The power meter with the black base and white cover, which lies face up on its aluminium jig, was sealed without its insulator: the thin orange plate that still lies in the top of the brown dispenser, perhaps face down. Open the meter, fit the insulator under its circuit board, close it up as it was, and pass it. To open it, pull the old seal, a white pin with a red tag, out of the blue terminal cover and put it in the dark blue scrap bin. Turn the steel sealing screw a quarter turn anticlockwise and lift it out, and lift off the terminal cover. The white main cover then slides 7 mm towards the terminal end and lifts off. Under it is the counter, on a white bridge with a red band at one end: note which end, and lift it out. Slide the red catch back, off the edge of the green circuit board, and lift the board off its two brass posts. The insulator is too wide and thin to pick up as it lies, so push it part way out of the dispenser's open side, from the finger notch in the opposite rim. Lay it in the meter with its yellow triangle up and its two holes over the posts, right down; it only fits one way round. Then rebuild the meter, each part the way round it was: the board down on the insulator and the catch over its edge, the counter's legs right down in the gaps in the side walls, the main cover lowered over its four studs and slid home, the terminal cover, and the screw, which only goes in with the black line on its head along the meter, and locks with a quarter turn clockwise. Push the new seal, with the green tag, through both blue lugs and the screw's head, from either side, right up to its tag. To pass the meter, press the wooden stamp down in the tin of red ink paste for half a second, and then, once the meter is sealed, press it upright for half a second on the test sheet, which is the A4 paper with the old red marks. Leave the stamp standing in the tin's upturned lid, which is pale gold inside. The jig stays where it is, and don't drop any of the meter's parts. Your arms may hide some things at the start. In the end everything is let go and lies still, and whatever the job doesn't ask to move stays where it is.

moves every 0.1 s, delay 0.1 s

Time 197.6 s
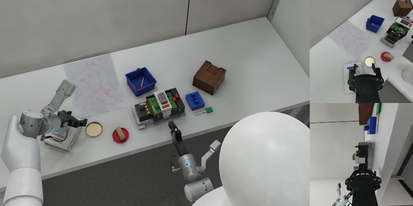C557 R520765395468500595499600500011e614751304 L430756392529576559590500456063e434688282

L480505494500495500500
L481505495500495500500
L480506495500495500500
L485504496500496500500
L488504497500497500500
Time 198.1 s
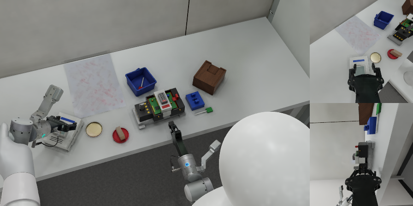C557 R520765395468500595499600500011e614751304 L423758390525576560593500462063e434688280

L489503497
L491502498500498500500
L493502498500497500500
L493503498
L492503497500498500500
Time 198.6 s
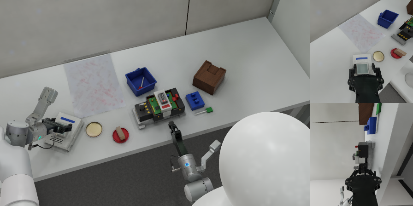C557 R520765395468500595499600500011e614751304 L419759389523576561594500466063e434689280

L494502498
L497501499
L497500500
L498499500
hold
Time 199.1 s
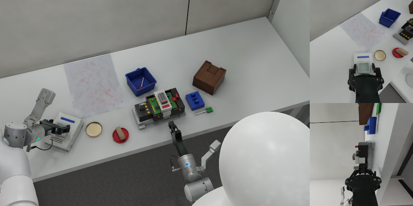C557 R520765395468500595499600500011e614751304 L417760389522576562594500467063e434689280

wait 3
L500505500
L500509500
L500512499
L500511500
L500510499
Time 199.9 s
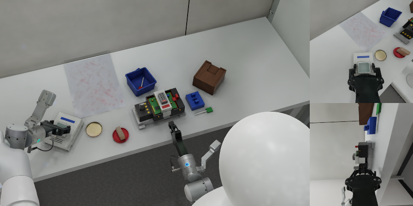C557 R520765395468500595499600500011e614751304 L417763389522575562594500467063e434690280

L500509500
L500507499
L500506499
L500506499
L500505500499500500460
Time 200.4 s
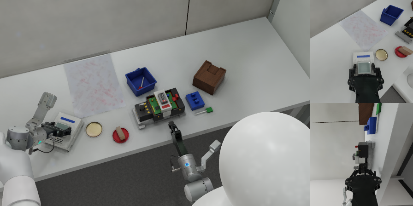C557 R520765395468500595499600500011e614751304 L417766389522575562594500467063e434691281

L500503500499500500460
L500502499500500500460
L500502499500500501460
L500502499500500501460
L500502499499500500460
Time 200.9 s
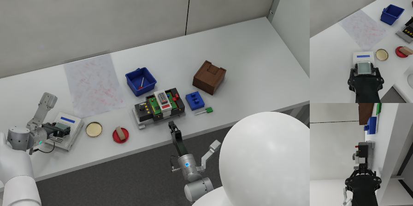C557 R520765395468500595499600500011e614751304 L417766389522575562594500467052e434691281

L500502499
L500502499
hold
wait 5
L500498499
L500494499
